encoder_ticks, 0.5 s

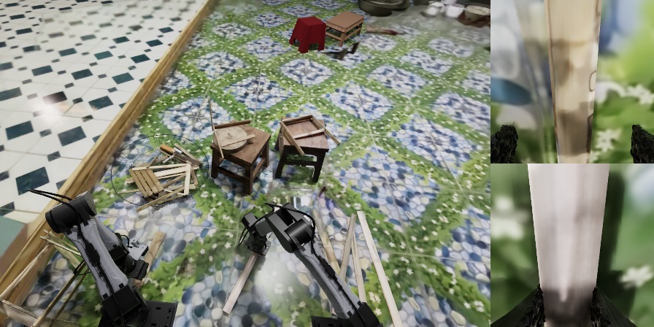R joints 39 168 98 -20 0 63, 326 -46 -270, 0 0 -100, -40 -92 0, 31. L joints 42 145 39 17 -1 49, 170 459 -219, 0 1 -100, -13 -99 -1, 77. Camera -87 15 843, 65 2 -76, 8 -100 3
2496,3954,3166,1817,2047,2759,31,2525,3700,2490,2240,2038,2604,77

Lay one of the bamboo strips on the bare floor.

2496,3977,3182,1826,2041,2758,18,2525,3700,2490,2240,2038,2604,76
